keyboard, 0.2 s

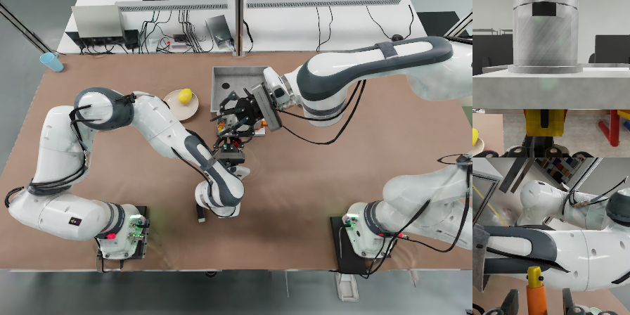R -59 518 295, -89 34 -29, -45 -63 63, 42. L -37 748 401, -2 -2 100, 100 0 2, 9. Camera 937, -1 94 35, 100 1 0

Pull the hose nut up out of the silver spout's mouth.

R> d2 f1 i1 q1 L> x8
